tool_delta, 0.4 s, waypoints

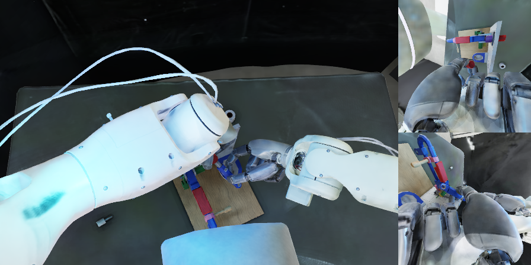R 67 780 172, -76 50 -41, -6 -69 -73, 14, tips -38 -85 194, -36 -104 194, -20 -77 98, -1 -80 91, 17 -86 81. L 27 744 206, -22 94 -26, 44 33 84, 18, tips -43 85 193, -43 111 194, -20 75 101, 1 78 94, 18 84 83. Camera 1037, 0 94 33, 100 0 0

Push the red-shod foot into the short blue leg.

R500500500500500500486t500500500i500500500m500500500r500500500 L495500502500500500482t500500500r500500500
